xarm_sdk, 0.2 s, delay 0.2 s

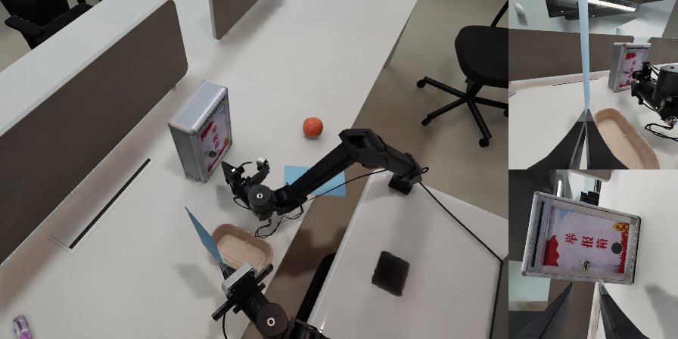R 462 35 136, 95 -31 -6, -11 -16 -98, 37. L 285 280 182, 96 -26 -7, -26 -97 1, 2. Camera 104 419 956, 30 -44 -85, -83 -56 0
right.set_servo_cartesian([462.2, 34.5, 135.7, -93.2, -10.7, -107.8])
right.set_gripper_position(361)
left.set_servo_cartesian([285.1, 280.0, 181.8, 174.4, -85.7, -9.6])
left.set_gripper_position(15)

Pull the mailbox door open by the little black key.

right.set_servo_cartesian([470.8, 39.8, 134.9, -90.2, -0.8, -117.0])
right.set_gripper_position(367)
left.set_servo_cartesian([285.2, 279.9, 182.0, 174.4, -85.7, -9.5])
left.set_gripper_position(0)
